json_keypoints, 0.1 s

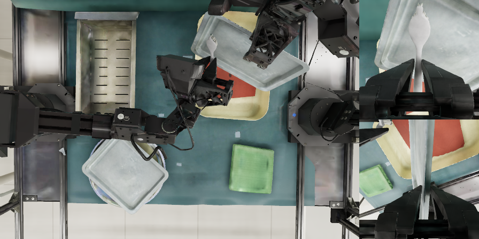R 160 -159 363, -4 6 -100, 89 -45 -6, 11. L 127 -67 309, 77 -43 -47, -28 -89 35, 7. Camera 3 -3 859, -2 1 -100, 2 -100 -1
{"right": {"points": [164.9, -166.2, 483.0, 146.4, -152.3, 364.2, 173.7, -165.9, 362.3]}, "left": {"points": [34.8, -15.5, 365.6, 123.3, -78.8, 313.2, 130.7, -55.1, 304.0]}}

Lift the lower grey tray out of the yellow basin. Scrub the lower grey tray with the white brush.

{"right": {"points": [166.7, -168.4, 481.9, 152.6, -156.7, 362.9, 170.5, -165.6, 361.6]}, "left": {"points": [-15.3, -7.0, 359.2, 67.7, -65.6, 294.5, 75.7, -47.5, 291.5]}}
